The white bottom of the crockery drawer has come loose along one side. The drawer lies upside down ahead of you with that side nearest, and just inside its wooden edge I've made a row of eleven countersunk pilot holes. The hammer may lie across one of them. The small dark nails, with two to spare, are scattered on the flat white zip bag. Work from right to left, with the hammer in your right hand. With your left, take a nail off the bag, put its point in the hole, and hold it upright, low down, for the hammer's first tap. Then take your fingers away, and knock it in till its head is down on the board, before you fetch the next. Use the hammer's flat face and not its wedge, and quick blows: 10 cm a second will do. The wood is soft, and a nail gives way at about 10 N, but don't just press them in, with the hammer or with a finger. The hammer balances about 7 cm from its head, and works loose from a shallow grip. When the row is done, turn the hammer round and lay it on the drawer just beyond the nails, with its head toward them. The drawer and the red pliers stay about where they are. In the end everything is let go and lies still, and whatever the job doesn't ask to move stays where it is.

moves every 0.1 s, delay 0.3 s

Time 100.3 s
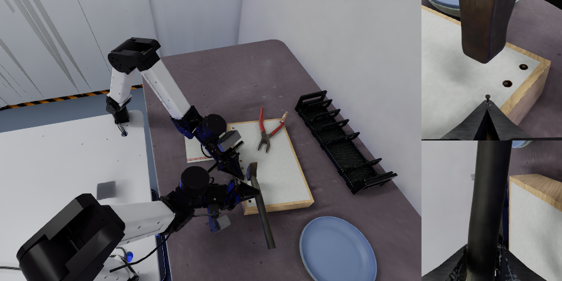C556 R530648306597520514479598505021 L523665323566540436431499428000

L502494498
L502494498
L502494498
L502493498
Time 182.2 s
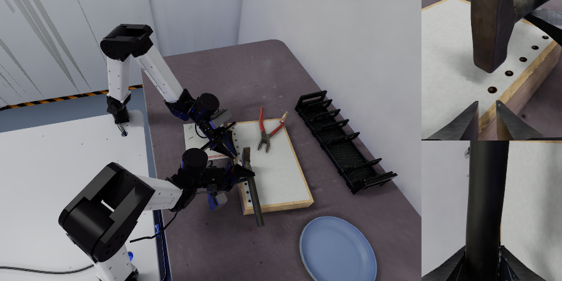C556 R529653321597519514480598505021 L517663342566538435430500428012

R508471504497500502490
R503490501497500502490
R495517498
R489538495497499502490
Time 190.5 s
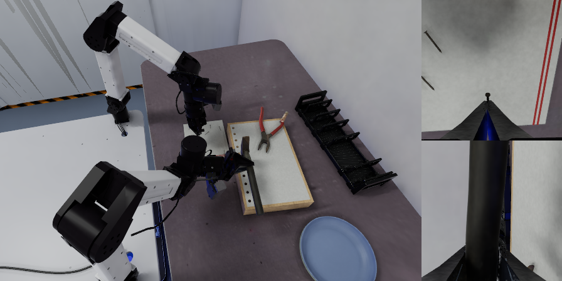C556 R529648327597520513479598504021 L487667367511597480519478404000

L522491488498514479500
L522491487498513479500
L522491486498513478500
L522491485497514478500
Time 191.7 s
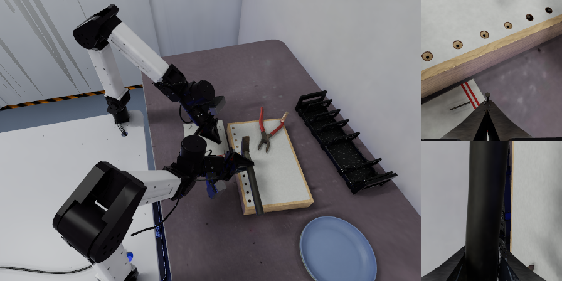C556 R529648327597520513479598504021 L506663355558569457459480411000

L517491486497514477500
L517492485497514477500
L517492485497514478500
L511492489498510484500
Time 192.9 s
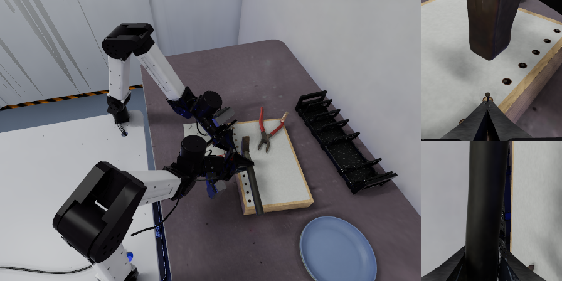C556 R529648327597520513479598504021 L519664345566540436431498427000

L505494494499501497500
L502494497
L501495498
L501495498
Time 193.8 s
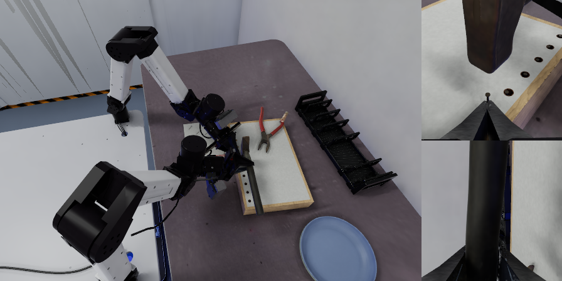C556 R529648327597520513479598504021 L522664343566538436431499428000

hold
hold
hold
R500501500 L500503500
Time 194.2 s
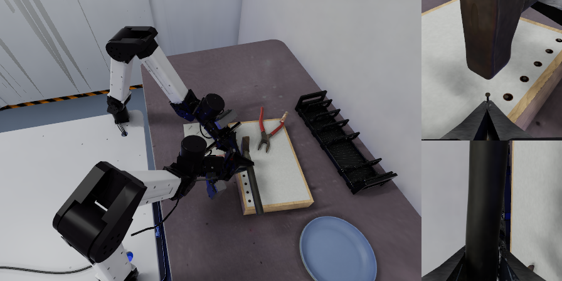C556 R529648327597520513479598504021 L522664343567538436431500428000

L500506500
L499505500
R500502500 L499506501
R499503500 L499507501
R499503500 L497509501
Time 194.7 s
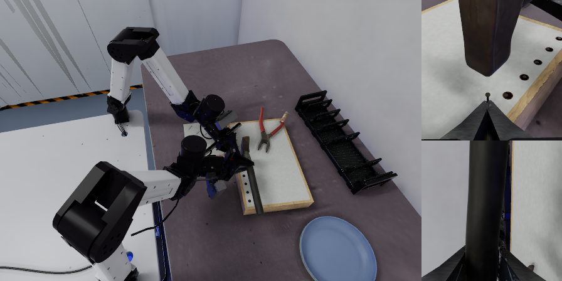C556 R529648327597520513479598504021 L522665342567537435430500428000

R500504500 L497508502
R500503499 L498506501
R500503499 L499506501
R500502499 L499506501
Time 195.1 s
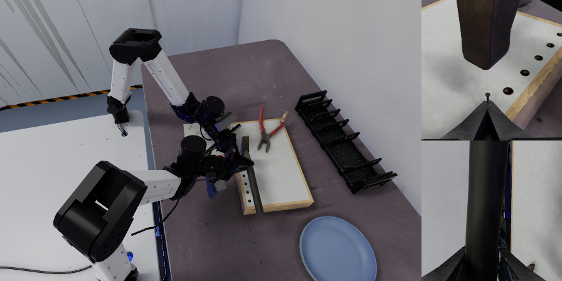C556 R529648328597520514480598504021 L522666342567537435430500428000

R500502499 L498506501
R500502499 L498506502
R499502499 L498506502
L498506502
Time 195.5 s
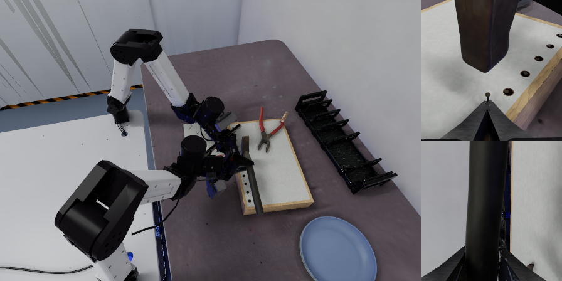C556 R529648328597520514480598504021 L522666342567536435430500428000

L498506502
L498506501
L498506501
L499505501
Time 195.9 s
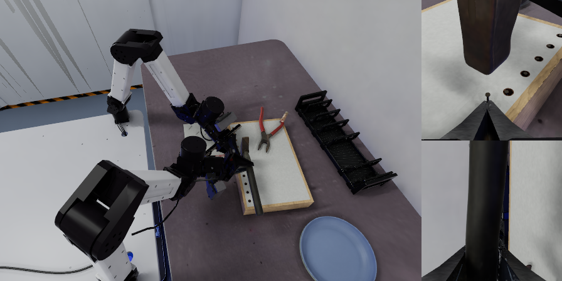C556 R529649327597520513480598504021 L522666342567535435430500429000

L499505501
L498505502
L498504502
L498504502
L498504502
L498504502
L498502501
L498502501
L498502501
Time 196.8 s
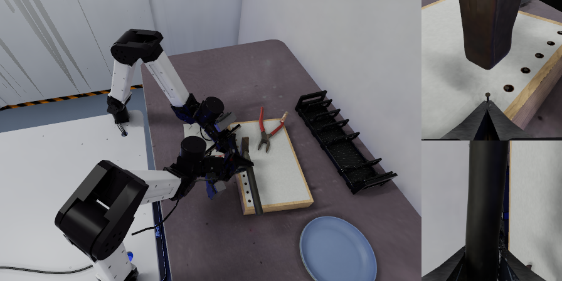C556 R529649327597520513480598504021 L522667342567536435430500428000

L498502502
L498502502
L499502501
L499502501
R500515500 L499502501
R500530500
R500538500 L499501501
R501523500 L499501501
R499521499497498502490 L499501500
R498504499493498504490
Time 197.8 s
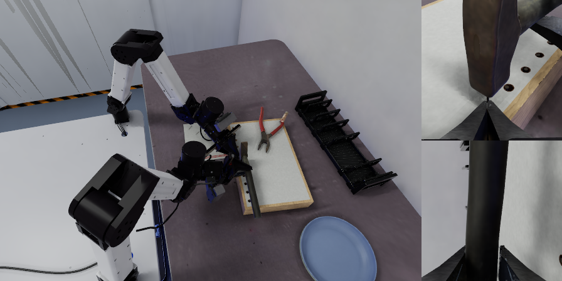C556 R529655328598517513482598508021 L522667342567536435430500428000

R497484501494497503490
R497466504498497501490
R497474507 L500500500501500501514
R496489508 L500499500500500501512
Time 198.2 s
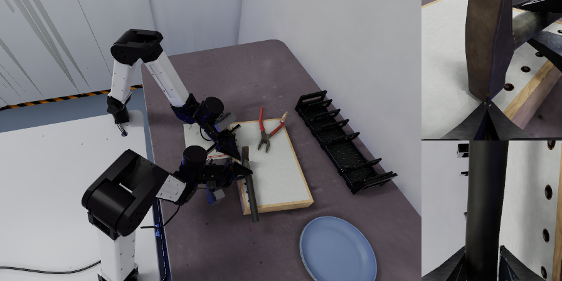C556 R529656326597520511480598505021 L522667342567536435430500428000

R497500505497499501490 L497495505500500500508
R499499502 L496491511
R503497501 L492488517
R505498502 L489486519
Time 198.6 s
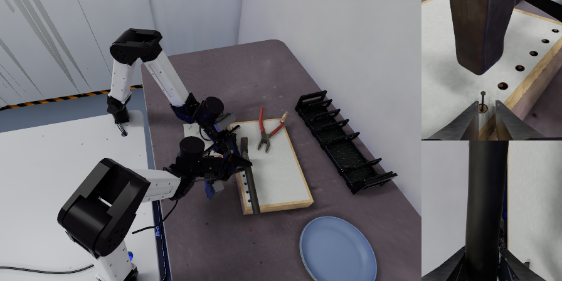C556 R527650328597520514480598505021 L520667343565538434429499429012

R502514501 L495486511499500496500
R498529499 L501487501499501495500
R495537498 L504486497499502494500
R499505500 L504486497499501494500
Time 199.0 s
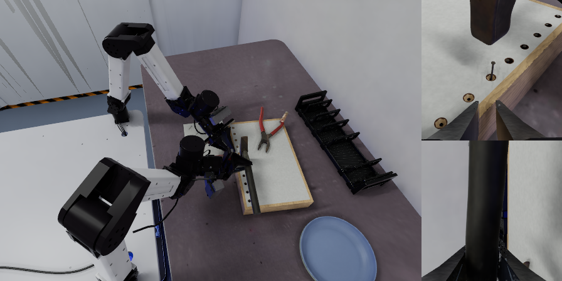C556 R528650329597519513480598505021 L516667349565541437431497427012

R502486501496498503490 L504486497498501495500
R504476503495498503490 L505486497498501495500
R502496502 L504488497499501495500
R497523500 L504491498499501496500
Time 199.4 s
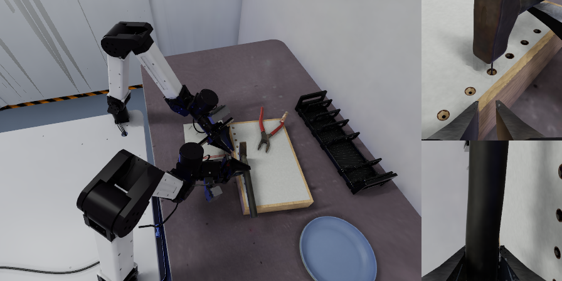C556 R527655328598518512481598508021 L515667350565541437431498427012

R494540498497498501490 L503494498
R499508501 L501497499
R502486502495498502490
R504476503494498503490
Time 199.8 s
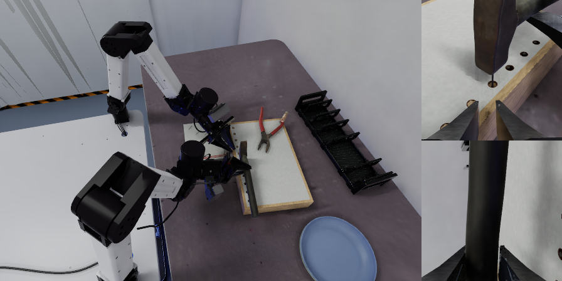C556 R528656328598517512482598510021 L516664349566538435430500428012

R501495502
R497523500
R494541498497499502490
R499509500
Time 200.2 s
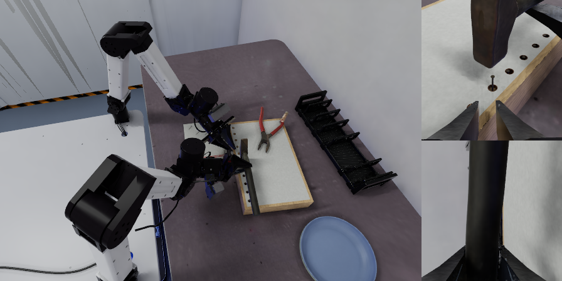C556 R528651328597518513481598507021 L516664349566538435430500428012

R502486502496498502490
R504476503495497502490
R502495502
R497522500
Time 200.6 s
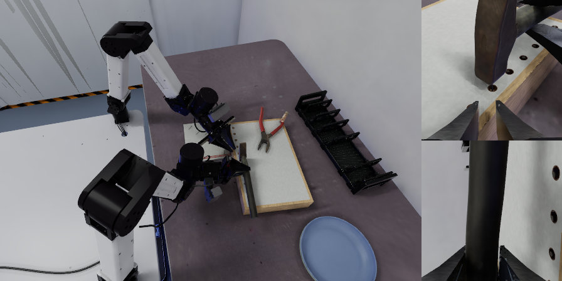C556 R527656328597519512480598506021 L516664349566537435430500428012

R494539498497499502490
R498508501
R502486503496498502490
R504476503495498502490
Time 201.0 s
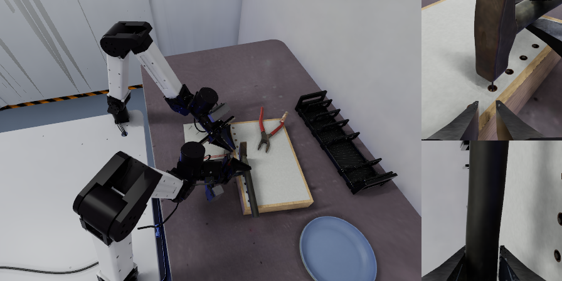C556 R528656328598518513481598507021 L516664349566537435430500428012

R502495502
R497522500
R494539498497499501490
R499508500
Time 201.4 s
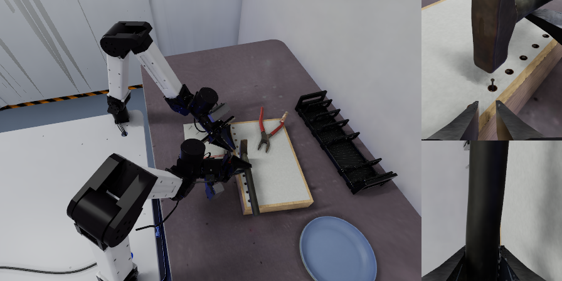C556 R528652329598518513481598507021 L516664349566537435430500428012

R502486501496498502490
R504476502495498503490
R502495502
R498522501
